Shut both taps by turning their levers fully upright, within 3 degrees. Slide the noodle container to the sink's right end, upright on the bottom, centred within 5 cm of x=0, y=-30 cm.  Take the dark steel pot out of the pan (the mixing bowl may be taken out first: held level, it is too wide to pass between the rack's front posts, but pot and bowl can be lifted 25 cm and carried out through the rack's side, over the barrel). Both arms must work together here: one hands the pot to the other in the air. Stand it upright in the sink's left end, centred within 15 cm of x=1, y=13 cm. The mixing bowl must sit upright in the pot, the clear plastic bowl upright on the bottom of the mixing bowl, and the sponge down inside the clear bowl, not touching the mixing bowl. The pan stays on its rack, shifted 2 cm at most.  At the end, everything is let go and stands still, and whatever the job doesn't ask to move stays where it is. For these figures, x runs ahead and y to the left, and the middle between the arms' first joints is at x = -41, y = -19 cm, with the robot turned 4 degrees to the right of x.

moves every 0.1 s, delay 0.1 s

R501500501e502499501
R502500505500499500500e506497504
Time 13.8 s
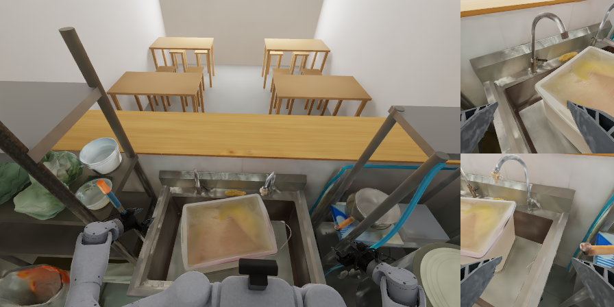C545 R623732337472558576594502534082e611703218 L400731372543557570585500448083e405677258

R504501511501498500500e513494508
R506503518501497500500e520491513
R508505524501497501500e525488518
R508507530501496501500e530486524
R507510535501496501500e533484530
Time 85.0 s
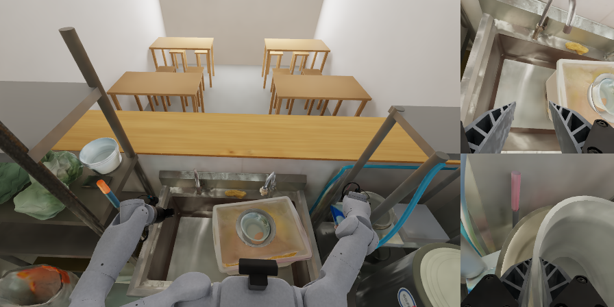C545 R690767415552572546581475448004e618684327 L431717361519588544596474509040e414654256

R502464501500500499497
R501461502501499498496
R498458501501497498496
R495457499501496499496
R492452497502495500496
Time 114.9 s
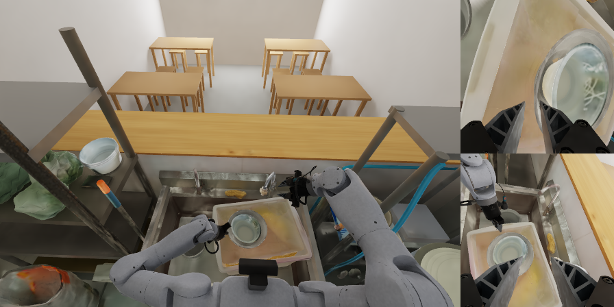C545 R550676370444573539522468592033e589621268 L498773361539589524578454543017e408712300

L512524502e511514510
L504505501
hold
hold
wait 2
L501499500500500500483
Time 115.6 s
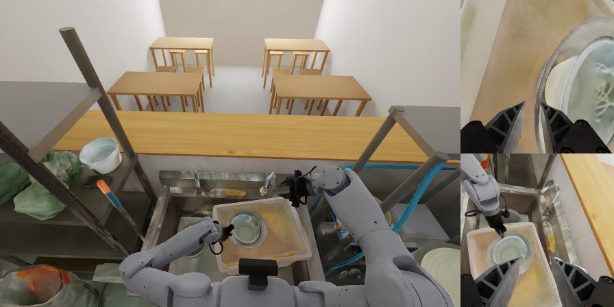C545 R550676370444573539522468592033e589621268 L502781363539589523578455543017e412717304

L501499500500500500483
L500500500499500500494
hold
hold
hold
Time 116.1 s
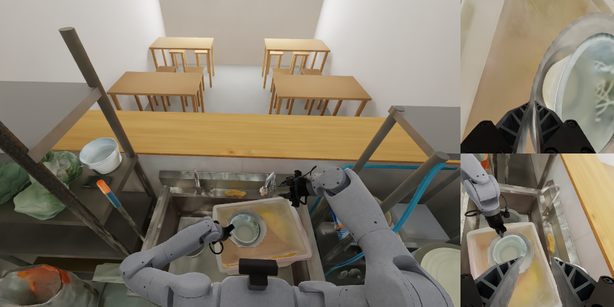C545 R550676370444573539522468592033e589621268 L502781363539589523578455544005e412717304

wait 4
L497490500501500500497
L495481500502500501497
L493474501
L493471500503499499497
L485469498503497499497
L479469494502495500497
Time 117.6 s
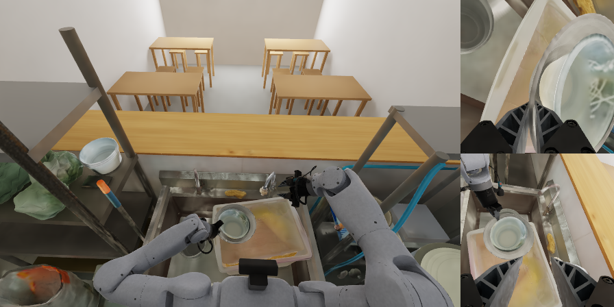C545 R550676370444573539522468592033e589621268 L488760359534589528574455551005e403699293

L502497500
L502498500
L502498500
hold
hold
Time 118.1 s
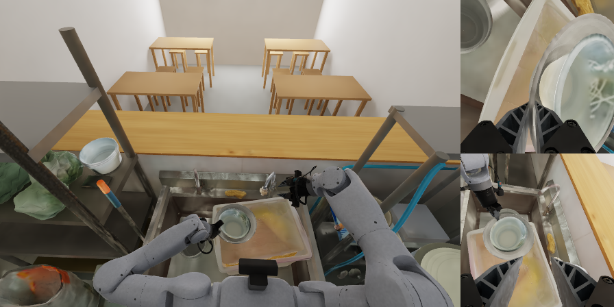C545 R550676370444573539522468592033e589621268 L488760359535589529573455551005e403699292

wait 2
L495502505500499499497e499499498
L479508518500495498497e497493492
L454516534500489498497e495486486
L430520544500485498497e495478482
L412519545502484498497e495473481
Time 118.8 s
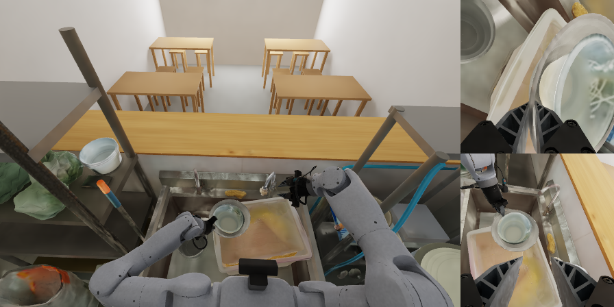C545 R550676370444573539522468592033e589621268 L478763368537587533567451555005e402695289

L402513541504484500497e497470482
L404505533504485501497e499470486
L421499522504489501497e501473492
L447500510502493502497e501482496
L475501503500496501497e501493499
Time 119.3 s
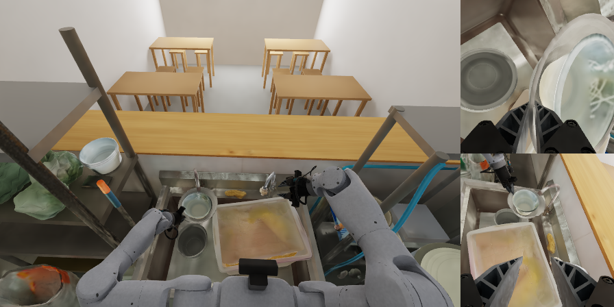C545 R550676370444573539522468592033e589621268 L437765383529583547553445564005e401683282

L494501501
hold
hold
hold
hold
hold
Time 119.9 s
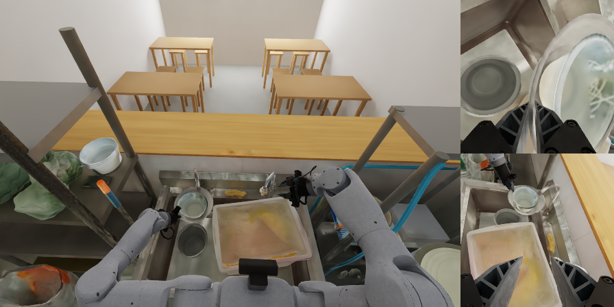C545 R550676370444573539522468592033e589621268 L434766383528584547552446566005e401681282

L499510495499499500497e500500500
L497535483498494499497e500499501
L493565463496489499497e500499501
L489583440494488500497e500499502
L486579428494489502497e500498502
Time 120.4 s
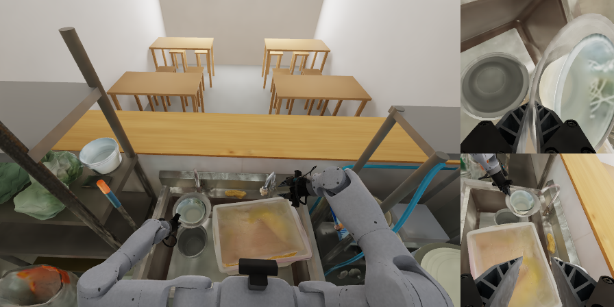C545 R550676370444573539522468592033e589621268 L432781376524583550543445571005e401681282

L485562430495492504497e500498502
L490538448496495503497e500498501
L497517474497498501497e500499501
L500504492
hold
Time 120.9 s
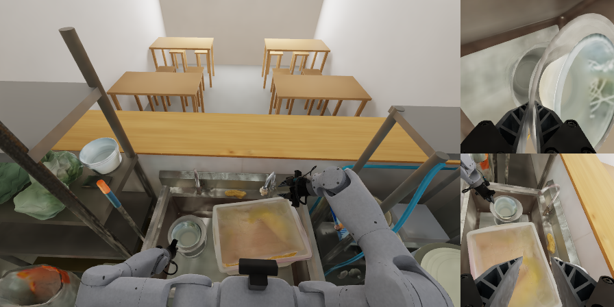C545 R550676370444573539522468592033e589621268 L428802353516587548537450578005e401681283

hold
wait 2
L500507502e499508500
L498525505e498527501
L497546507501500500497e499549502
L501560503e503560502
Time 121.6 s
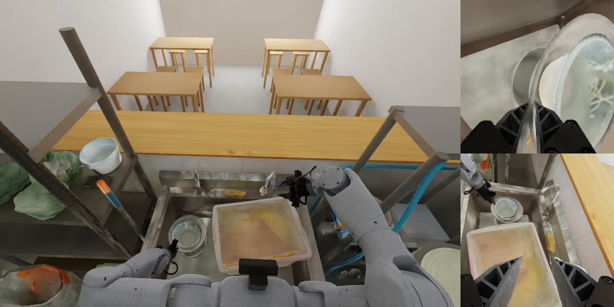C545 R550676370444573539522468592033e589621268 L427808355515586548538450578005e401687283

L507559500499500499497e507558502
L508542498e507541500
L503520497e504519500
L500505500
L499502499
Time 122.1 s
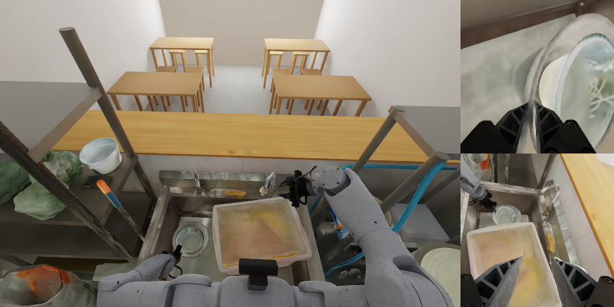C545 R550676370444573539522468592033e589621268 L429827355516586548537450578005e403706284

L499502499
L499501499
L499501499
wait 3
L499501499499500500514
L499501499499500500512
L500501499500500500508
hold
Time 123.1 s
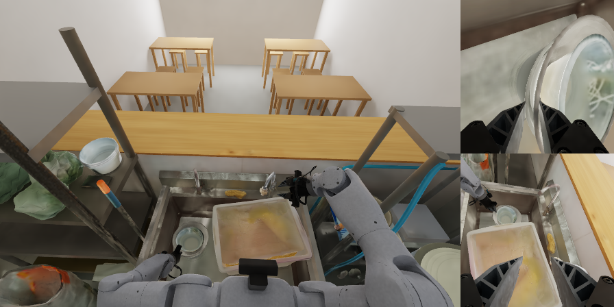C545 R550676370444573539522468592033e589621268 L428828355516586548537450578015e403706284

hold
hold
L498489493
L496477487
L495466487
L497461489
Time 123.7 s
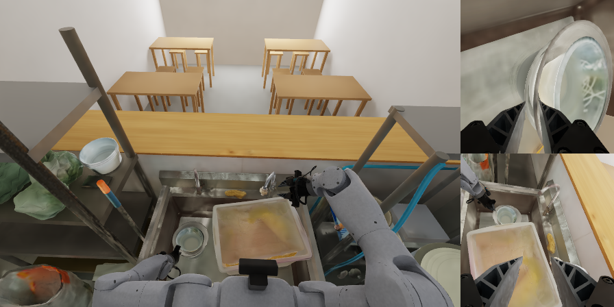C545 R550676370444573539522468592033e589621268 L428822353516586548537450578015e402699283

L500453496
L503447499
L504443504500501501513
L504442508501501501513
L505442511501501501529
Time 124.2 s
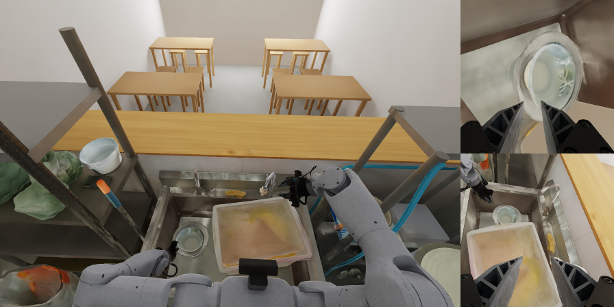C545 R550676370444573539522468592033e589621268 L429795352516587547537450579027e403673281

L505443511501500501523
L505442513501500500533e512465476
L505442513501501500522e510476467
L503463512503500500512
L501485507
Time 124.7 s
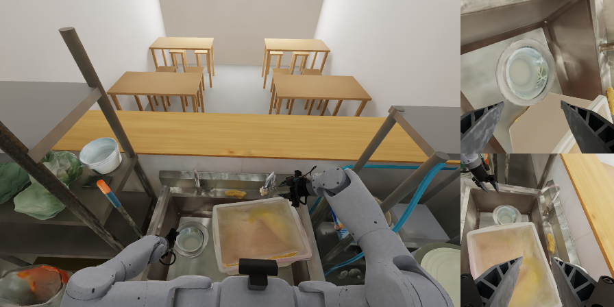C545 R550676370444573539522468592033e589621268 L431772356516587547537451579069e408658275

hold
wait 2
L501500502e499502500
L503503507500501500500e495510502
L508506514e491521504
L513508525502502499500e487532507
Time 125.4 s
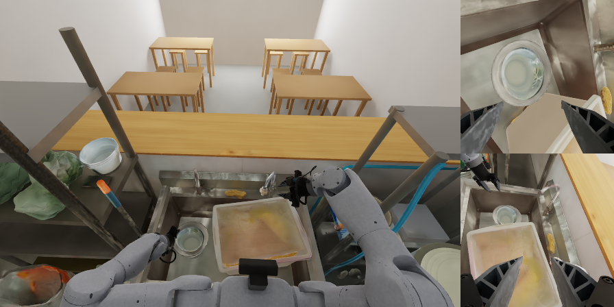C545 R550676370444573539522468592033e589621268 L432771358516587547537451578069e407661274

L519508533504502498500e486541511
L524509540504502498500e487549516
L531507545504502498500e490555522
L538503550504502497500e495559528
L546499553504501496500e502560534
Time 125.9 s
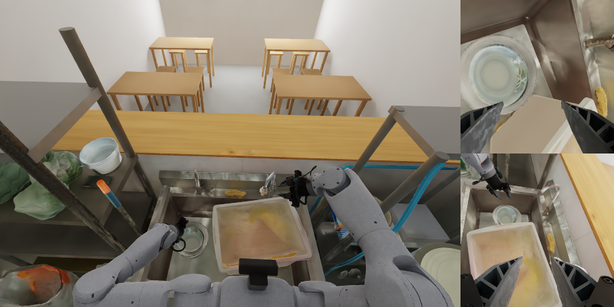C545 R550676370444573539522468592033e589621268 L442776375519585550539447575069e402682281

L552495554504501496500e509559540
L558490551503501496500e517556544
L561486548502501495500e524550545
L564481543502501495500e529542546
L563477538501501495500e533534545
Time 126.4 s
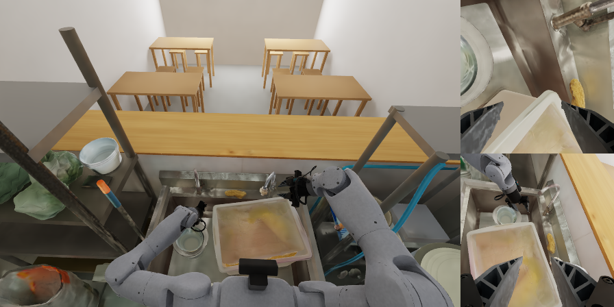C545 R550676370444573539522468592033e589621268 L466774399523582552538443573069e407708300

L561475530501502495500e534526541
L555475524501501496500e533519536
L546479517500501497500e529513529
L536483512499501497500e523509522
L521488507e514505513
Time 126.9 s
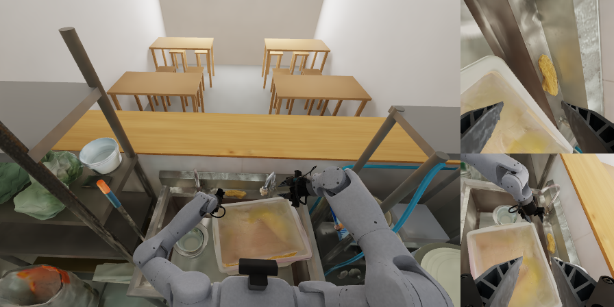C545 R550676370444573539522468592033e589621268 L492764412529581552536441572070e421720318

L508494504e506502505
L501498502
L499499502
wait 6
L499501504e502501501
L498504514500497500500e508503505
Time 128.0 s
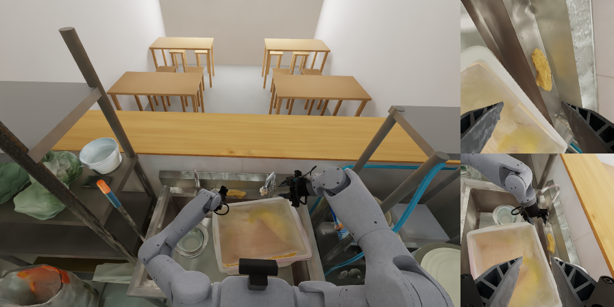C545 R550676370444573539522468592033e589621268 L495762414530580552535441572070e425721322

L498508526500493499500e516506511
L499513535499491499500e524509515
L499519539498489499500e531510518
L501524538496489499500e536509519
L503528533495489499500e539508519
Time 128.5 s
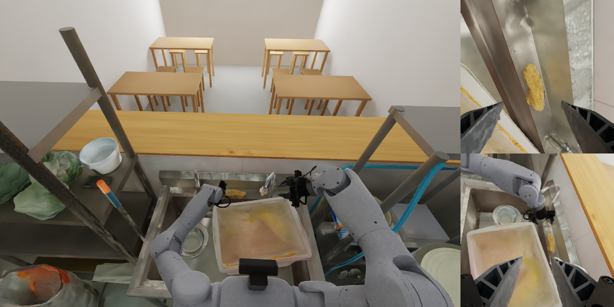C545 R550676370444573539522468592033e589621268 L493768429523581554524442578070e435724328

L505530527494490500500e540506517
L507531519494491501500e538504514
L509529512494493501500e534502511
L508523506495495501500e526501508
L506514502497497501500e516500504
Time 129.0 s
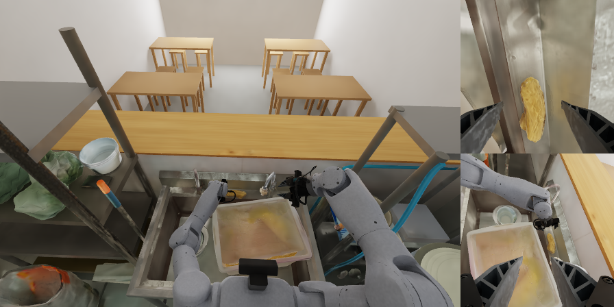C545 R550676370444573539522468592033e589621268 L495783439513587548512450586070e452726336

L503505501e506500502
hold
hold
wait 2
L501503501
L502505502
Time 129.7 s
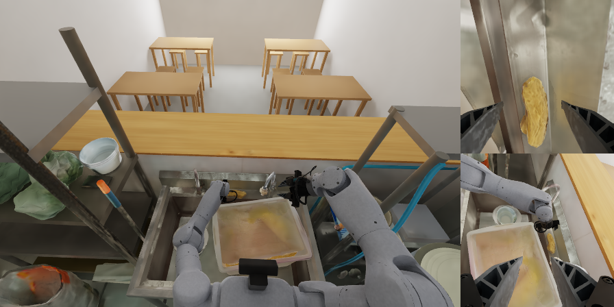C545 R550676370444573539522468592033e589621268 L496785440512587547511452587070e456726337

L502506502
L502505503501500499500
L502504502
L502506501500500499491
L503506502500501499491
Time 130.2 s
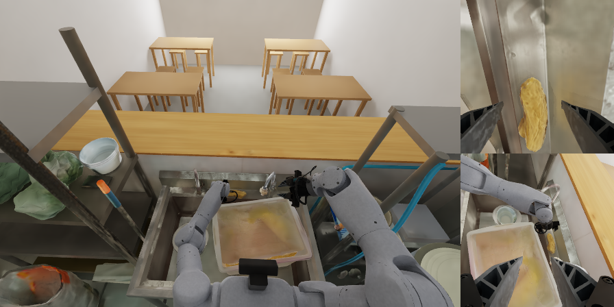C545 R550676370444573539522468592033e589621268 L496787441512587548511451586068e457726337

L502506502500500499495
L502505503
L502504503
L502504502500500499495
L502504503500500499495
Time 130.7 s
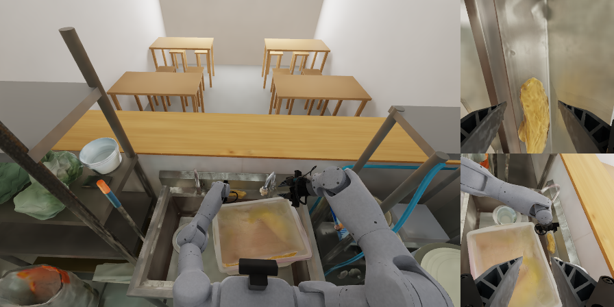C545 R550676370444573539522468592033e589621268 L497790442513587548510450586061e460726338

L502505503
L503505503
L503505503
L502505503
L502505503
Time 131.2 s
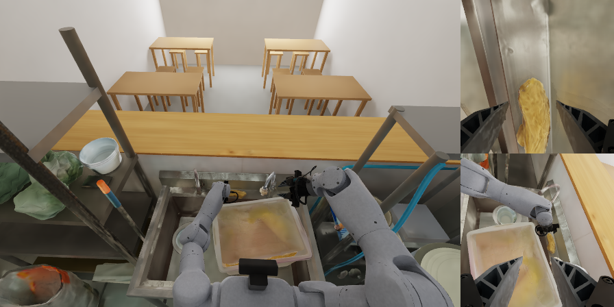C545 R550676370444573539522468592033e589621268 L498793444514587548510450586057e463726339

L502504502
L502504502
L501504503
L501505503
L501503502
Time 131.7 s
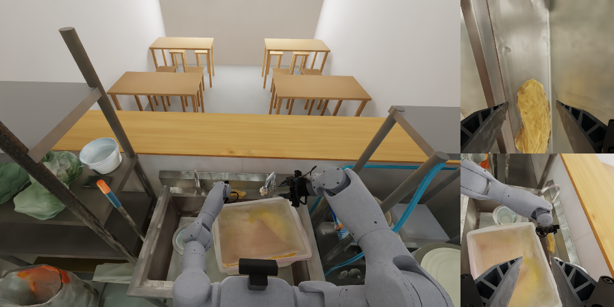C545 R550676370444573539522468592033e589621268 L499795445514586548510450586057e466725340

L502504501
L502505502
L502506503
L501503502
L501503502
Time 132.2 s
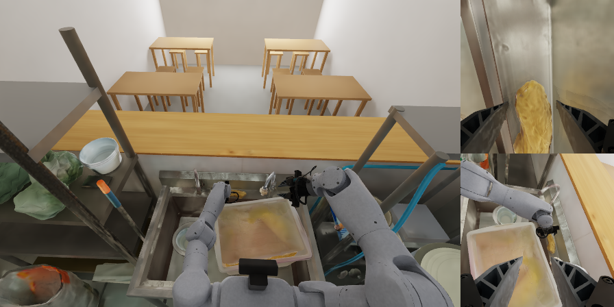C545 R550676370444573539522468592033e589621268 L499797446514586548510450586057e469723341

L501504502
L501505502
L501503502
L500502500
L500502499
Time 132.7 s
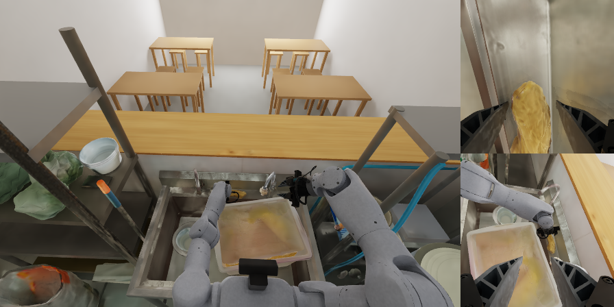C545 R550676370444573539522468592033e589621268 L500799448514586548510450586057e473721342

L500502499
L500502499
L500502499
L499502499
L499502499
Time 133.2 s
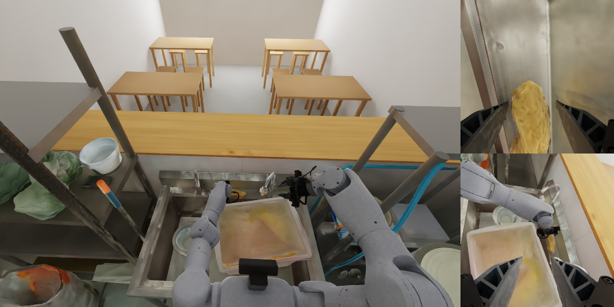C545 R550676370444573539522468592033e589621268 L500799448514586549510450586057e473720342

L499502499
L499501499500501500460
L499501499500500500460
L500500500500500500460
L501498501500500500467
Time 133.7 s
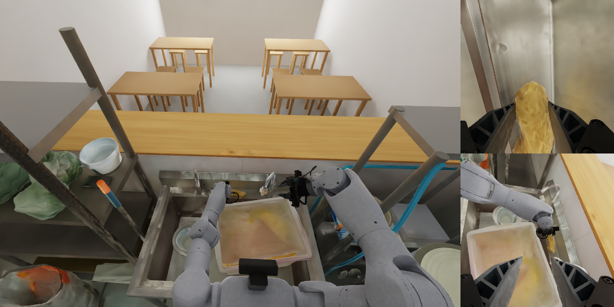C545 R550676370444573539522468592033e589621268 L500799447514587548510450586035e473721342

L501498501500500500467
L501499501501500500467
hold
hold
hold
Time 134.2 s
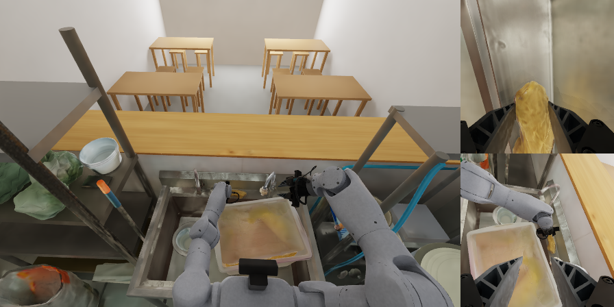C545 R550676370444573539522468592033e589621268 L500799447514586548510450586035e472721342

hold
L499488498
L498477496
L499471495
L499471493
L497471486500502501490
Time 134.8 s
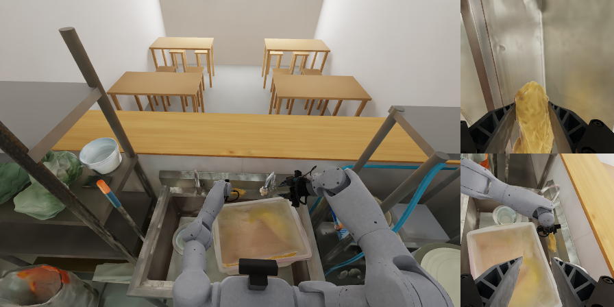C545 R550676370444573539522468592033e589621268 L499791445513587548510450586035e464724340

L495470479500503502490
L493471469500503503490
L491472460500504505490
L491472456500505506490
L491471457501505506490
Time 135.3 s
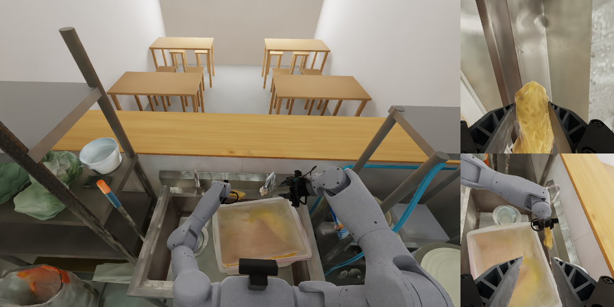C545 R550676370444573539522468592033e589621268 L496776431510588546517452586035e448726334

L490471457501505506490
L490472456500505506490
L490472456500504506490e466478491
L491471457500504505490e466471493
L492481476501503504490
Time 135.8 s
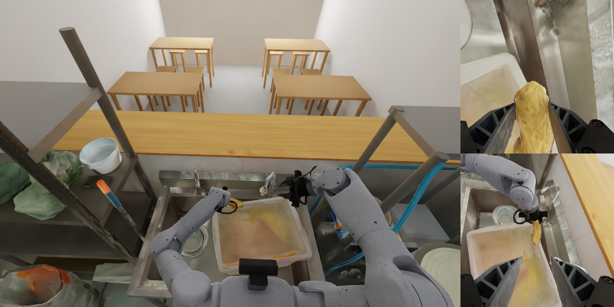C545 R550676370444573539522468592033e589621268 L492763408505589545527456585035e433722328

L497492493
hold
hold
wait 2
L498499500500501501490e499498500
L494498502501502504490e496494500
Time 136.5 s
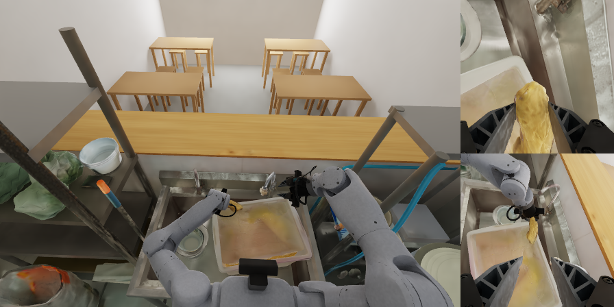C545 R550676370444573539522468592033e589621268 L491759404504589546530456584035e427717327

L487497504503504507490e492487500
L479496505505506510490e487481498
L471495506506507513490e483476496
L464495505506507515490e482472494
L457496504505507516490e480469491
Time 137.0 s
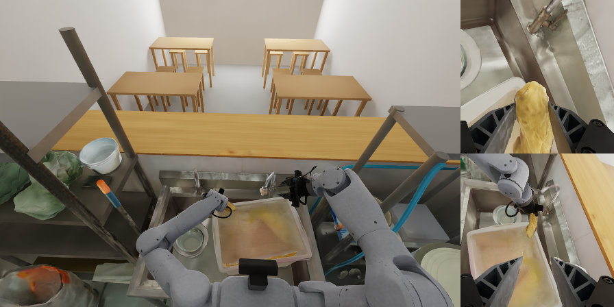C545 R550676370444573539522468592033e589621268 L481758406494586551545457578035e422709325

L451497501504506517490e478467487
L445498497502506516490e478468482
L442501493501505515490e477470477
L440504487499503513490e478473473
L443507481497503511490e480477470
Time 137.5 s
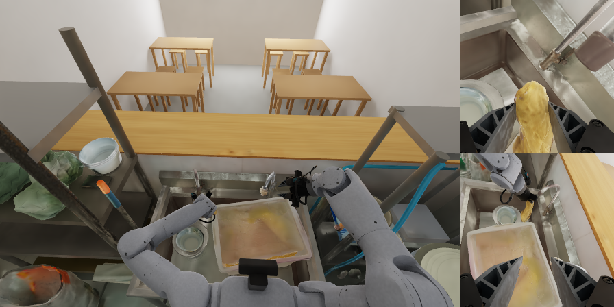C545 R550676370444573539522468592033e589621268 L456758404477580556564469571035e412695316

L447510477496502507490e481481467
L453514472495501504490e483487466
L461516469494500502490e486492467
L470517469494500499490e488497469
L480518471495500497490e491500471
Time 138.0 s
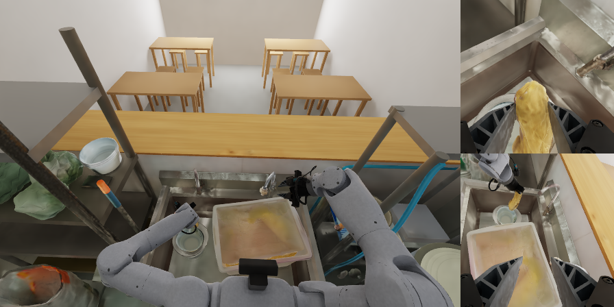C545 R550676370444573539522468592033e589621268 L434765390472582549569482570034e404687301

L487517473495500496490e493502475
L494515477496500496490e495503480
L497511484498500497490e497503486
L500507490e498502492
L500502497e499501497
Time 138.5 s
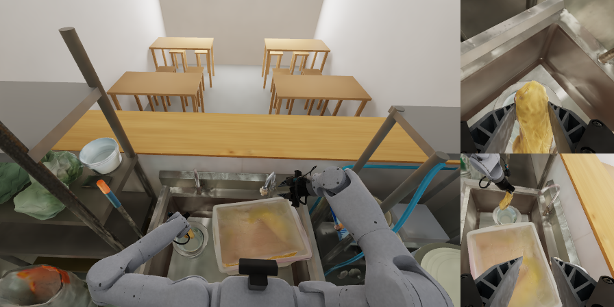C545 R550676370444573539522468592033e589621268 L429773379476587544568482571034e402688290

hold
hold
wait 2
L500506501499499499490e501499505
L497526503497497499490e504497518
L494550505496495500490e510497537
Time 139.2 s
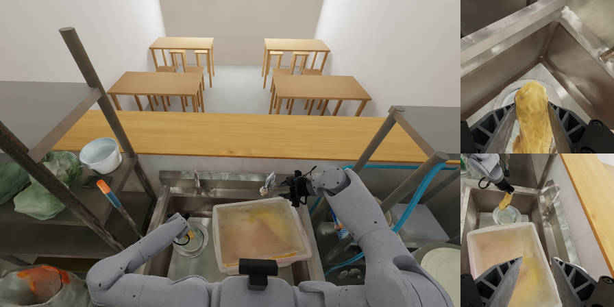C545 R550676370444573539522468592033e589621268 L429775379477587543567482572034e402689292

L491570504496494502490e517502551
L490582502497495505490e525512558
L491584499499497507490e531524557
L497577496501500508490e533532548
L501562494502502507490e529532535
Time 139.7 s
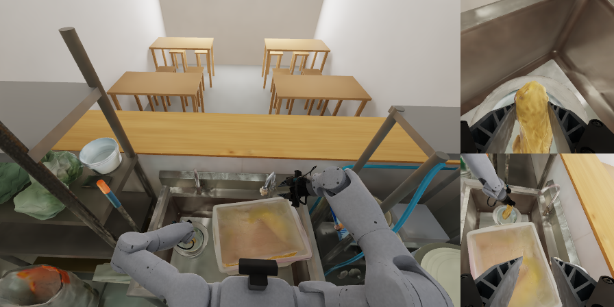C545 R550676370444573539522468592033e589621268 L426809383470586541561484578034e411693315

L503540494501503504490e520523520
L501517495e509510508
L499505497
L499503496
L499503496
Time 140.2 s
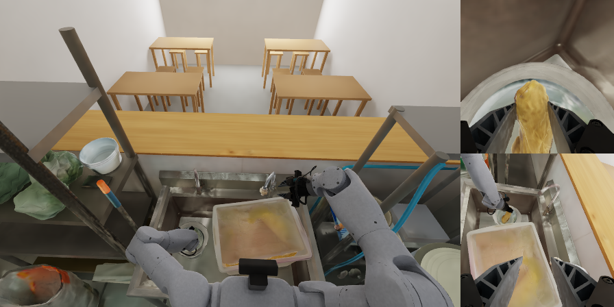C545 R550676370444573539522468592033e589621268 L426822382467583544563486576034e418701323

L499502496
L499502497
L500502498
L500501498
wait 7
L500500501500500500524
L500500501500500500524
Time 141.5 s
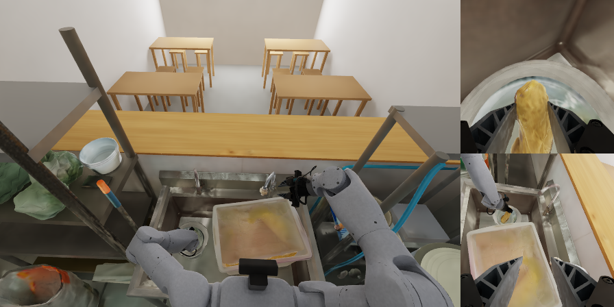C545 R550676370444573539522468592033e589621268 L426822381466584543563486576035e418701324

L500500501501499500520
hold
hold
L501499503
L501499502
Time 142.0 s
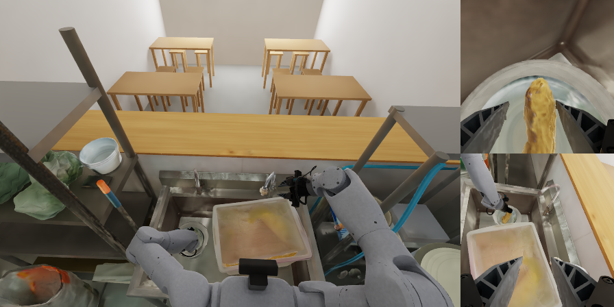C545 R550676370444573539522468592033e589621268 L426823380466584543563487577056e418700323

L505485494
L511471486
L512460483
L510456484
L508451487500500500507
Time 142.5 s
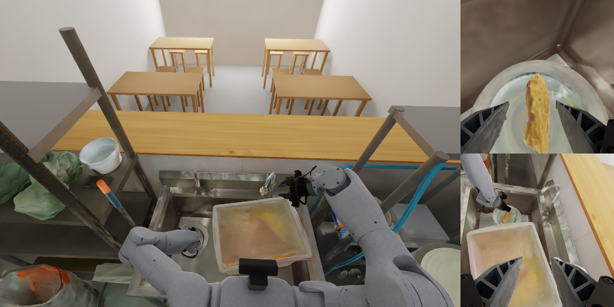C545 R550676370444573539522468592033e589621268 L430811376466584543563487576056e414694319

L508447487500500500507
L508445488501500499508
L509446488
L509446488501500499506
L509446489
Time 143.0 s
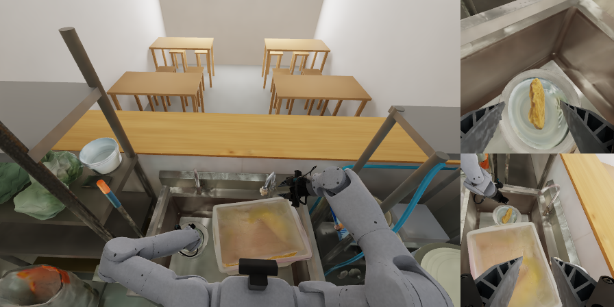C545 R550676370444573539522468592033e589621268 L434785369465584542564488576067e406684304

L506467494
L504488499
hold
hold
hold
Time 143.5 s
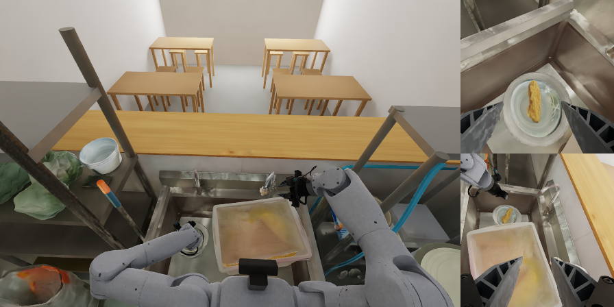C545 R550676370444573539522468592033e589621268 L436774367466583543564486576070e403684294

hold
hold
hold
hold
hold
hold
